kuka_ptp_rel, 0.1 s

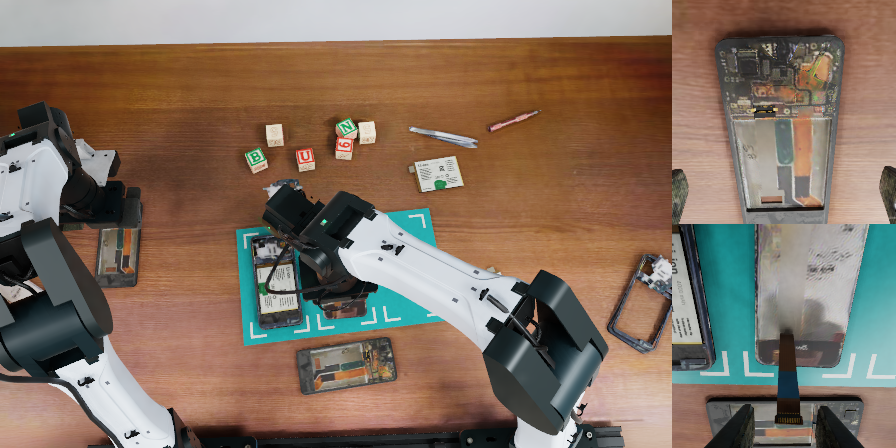R joints 49 112 87 -66 0 44, 236 24 96, -3 -2 -100, 10 -100 1, 31. L joints 21 120 90 -60 0 21, 368 394 57, -1 0 -100, 1 -100 0, 91. Camera 37 46 907, 35 -3 -94, -3 -100 1

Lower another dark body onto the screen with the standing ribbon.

R: PTP_REL {A1 0.02, A2 0.00, A3 0.24, A4 -0.29, A5 0.00, A6 0.02}
R: GRIP(31.9)
L: GRIP(91.4)
